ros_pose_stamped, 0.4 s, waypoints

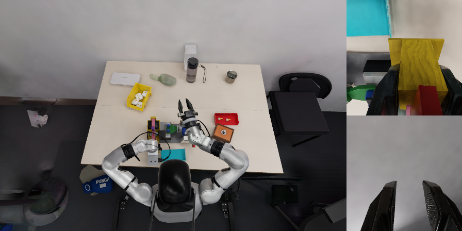R 380 -48 383, 97 23 5, -23 96 13, 29. L 235 114 120, 15 7 -99, -1 100 7, 32. Camera 2 0 1058, 41 0 -91, -4 -100 -2
right_pose: {position: {x: 0.3799, y: -0.0484, z: 0.3832}, orientation: {x: -0.033, y: 0.690, z: 0.129, w: 0.712}}
right_gripper: {position: 0.0291}
left_pose: {position: {x: 0.2354, y: 0.1138, z: 0.1202}, orientation: {x: -0.001, y: 0.996, z: 0.037, w: 0.076}}
left_gripper: {position: 0.0322}

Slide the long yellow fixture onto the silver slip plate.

right_pose: {position: {x: 0.3799, y: -0.0486, z: 0.3834}, orientation: {x: -0.032, y: 0.689, z: 0.130, w: 0.712}}
right_gripper: {position: 0.0298}
left_pose: {position: {x: 0.2293, y: 0.1020, z: 0.1149}, orientation: {x: 0.019, y: 0.995, z: 0.040, w: 0.086}}
left_gripper: {position: 0.0012}
